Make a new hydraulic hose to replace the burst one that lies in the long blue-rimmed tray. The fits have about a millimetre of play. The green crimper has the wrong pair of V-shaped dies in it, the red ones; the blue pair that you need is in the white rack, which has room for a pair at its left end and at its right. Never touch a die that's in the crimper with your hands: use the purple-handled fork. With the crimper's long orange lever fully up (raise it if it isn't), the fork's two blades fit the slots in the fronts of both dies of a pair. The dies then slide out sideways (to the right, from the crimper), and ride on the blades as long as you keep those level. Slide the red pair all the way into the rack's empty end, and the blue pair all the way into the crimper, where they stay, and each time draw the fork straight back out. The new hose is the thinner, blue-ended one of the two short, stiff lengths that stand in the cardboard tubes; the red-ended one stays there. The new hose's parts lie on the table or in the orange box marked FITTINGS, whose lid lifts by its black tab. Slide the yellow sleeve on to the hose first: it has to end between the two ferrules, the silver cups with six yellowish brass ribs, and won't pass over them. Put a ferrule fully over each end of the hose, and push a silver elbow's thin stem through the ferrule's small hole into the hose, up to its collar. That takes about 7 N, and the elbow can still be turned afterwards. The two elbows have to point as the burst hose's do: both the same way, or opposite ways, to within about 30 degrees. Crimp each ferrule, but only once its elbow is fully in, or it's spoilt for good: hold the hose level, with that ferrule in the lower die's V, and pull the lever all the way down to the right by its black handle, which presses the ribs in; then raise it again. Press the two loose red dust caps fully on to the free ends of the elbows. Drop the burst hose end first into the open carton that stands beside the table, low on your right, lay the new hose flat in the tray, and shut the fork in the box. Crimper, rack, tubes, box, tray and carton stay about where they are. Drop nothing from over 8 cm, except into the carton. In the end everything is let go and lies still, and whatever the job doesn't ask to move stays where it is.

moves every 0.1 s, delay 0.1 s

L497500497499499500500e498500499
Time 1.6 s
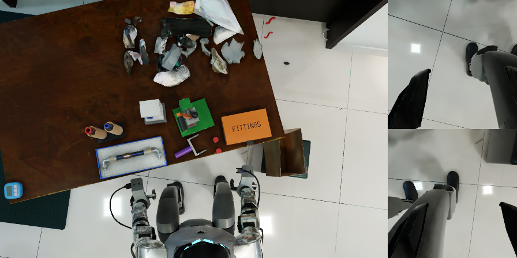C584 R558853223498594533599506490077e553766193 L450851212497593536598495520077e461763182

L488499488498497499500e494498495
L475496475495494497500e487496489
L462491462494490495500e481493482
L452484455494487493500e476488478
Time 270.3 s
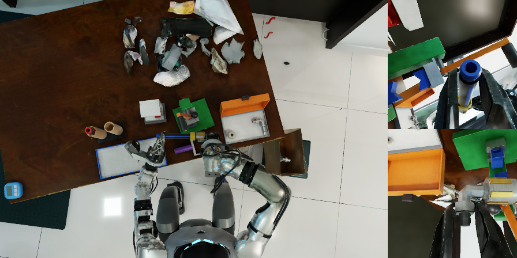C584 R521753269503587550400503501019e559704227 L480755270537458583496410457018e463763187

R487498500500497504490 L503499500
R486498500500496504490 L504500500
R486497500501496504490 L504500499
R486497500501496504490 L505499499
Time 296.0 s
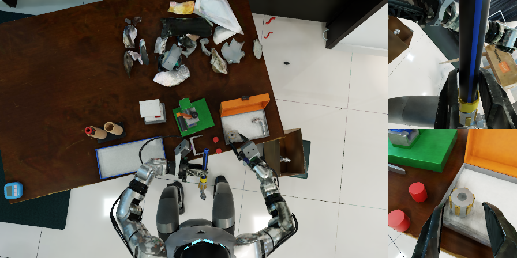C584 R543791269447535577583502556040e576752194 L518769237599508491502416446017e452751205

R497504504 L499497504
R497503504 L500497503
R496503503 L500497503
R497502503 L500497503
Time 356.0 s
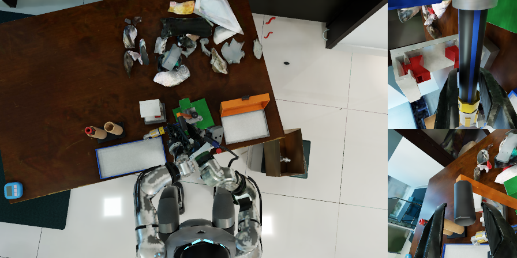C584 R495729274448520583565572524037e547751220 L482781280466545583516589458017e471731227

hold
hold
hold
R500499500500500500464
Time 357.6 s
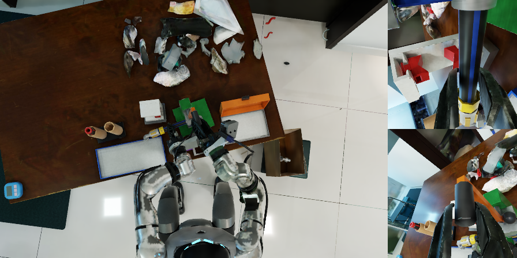C584 R506728279449520584568568526020e554750220 L482781280466545582516589458017e471732227

R518504507500501499490
R518504507
R518505507e502502497
R518506507499500500490e500504496
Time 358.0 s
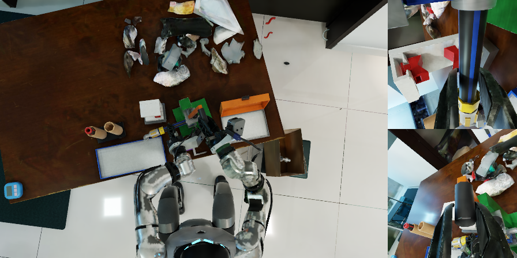C584 R512729281449520584569567526020e558750218 L482781280466545582516589458017e471732227

R518508508
R518509507501501498490
R517510507
R516510506
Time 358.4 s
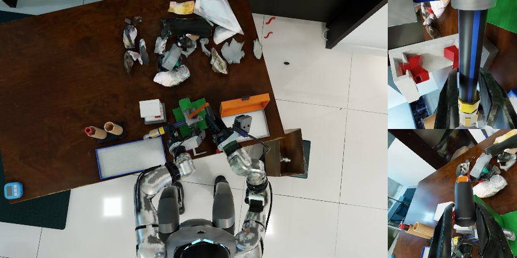C584 R517731283450520584570566527020e559751217 L482781280466545582516589458017e471732227

R516510506500500499490
R515510506500500498490
R514511505e502503496
R513513505e500505495
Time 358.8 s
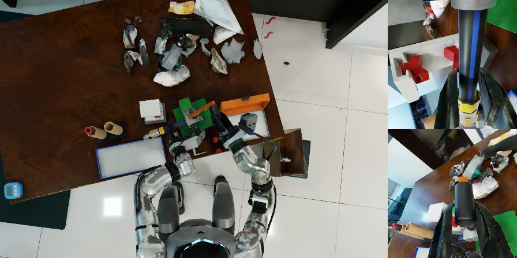C584 R521734284450520584571565527020e562751215 L482781280466545582516589458017e471732227

R514514505500501499490
R513515504
R512515504500501498490
R512515504
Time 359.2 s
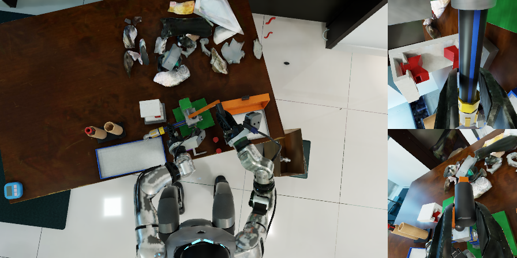C584 R526739286450520585572564528020e562752213 L482781280466545582516589458017e471732227

R512515504500500498490
R510516503
R509517503500500498490
R508517502
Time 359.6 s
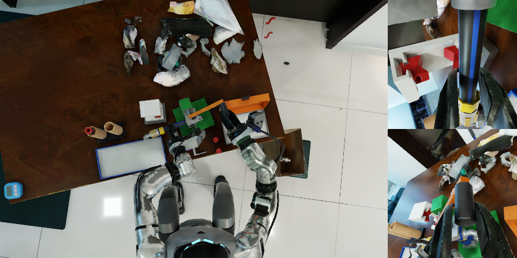C584 R529743288451520585573562528020e564753211 L482781280466545582516589458017e471732227

R507518502500501498490
R507520502
R509523502498501497490
R509525502497501496490
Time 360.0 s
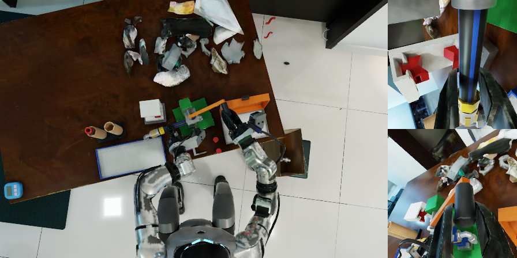C584 R530745288450516585573561531021e565754210 L482781280466545582517589458017e471732227

R508524500496501496490
R507525500495502497490
R506526499495502497490
R506527499495502497490
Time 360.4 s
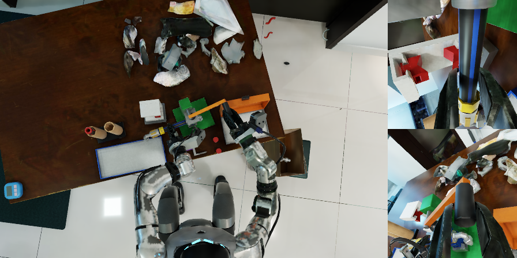C584 R532748289450515585573560533021e565754209 L482781280466545582517589458017e471732227

R505526499495501497490
R504525498495501497490
R504524498495501497490
R503522497495501498490
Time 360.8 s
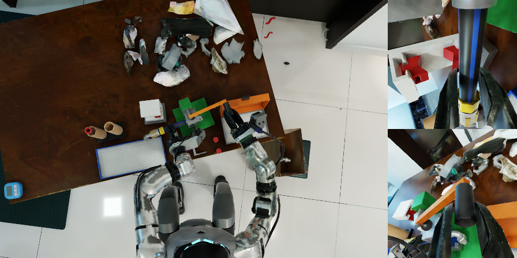C584 R533752290452516586575559531020e565755208 L482781280466546582517589458017e471732227

R502521497495500498490
R501520497495500498490
R501519497495500498490
R501518496495500498490
